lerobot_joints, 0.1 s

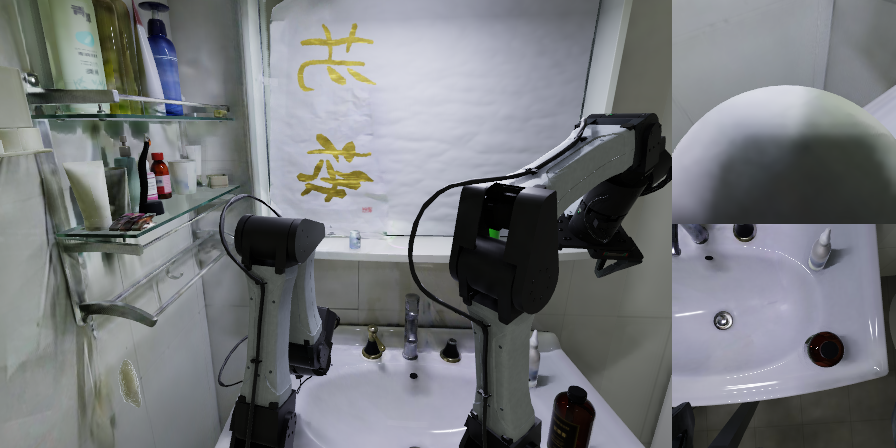R joints -54 78 97 -91 -21 -48, 194 -326 419, 46 -1 -89, -6 -100 -1, 98. L joints -13 104 19 35 -59 -42, 294 242 140, 51 76 -40, 82 -58 -5, 62. Camera -402 19 665, 96 7 -28, 7 -100 -1
{"right_j1.pos": -54.3, "right_j2.pos": 78.2, "right_j3.pos": 96.8, "right_j4.pos": -91.3, "right_j5.pos": -21.5, "right_j6.pos": -47.8, "right_grip.pos": 100, "left_j1.pos": -12.8, "left_j2.pos": 103.7, "left_j3.pos": 19.1, "left_j4.pos": 34.6, "left_j5.pos": -58.8, "left_j6.pos": -42.1, "left_grip.pos": 63}

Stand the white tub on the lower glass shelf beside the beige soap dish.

{"right_j1.pos": -54.3, "right_j2.pos": 78.2, "right_j3.pos": 96.8, "right_j4.pos": -91.3, "right_j5.pos": -21.5, "right_j6.pos": -47.8, "right_grip.pos": 100, "left_j1.pos": -8.3, "left_j2.pos": 87.5, "left_j3.pos": 30.0, "left_j4.pos": 9.4, "left_j5.pos": -55.3, "left_j6.pos": -32.9, "left_grip.pos": 22}
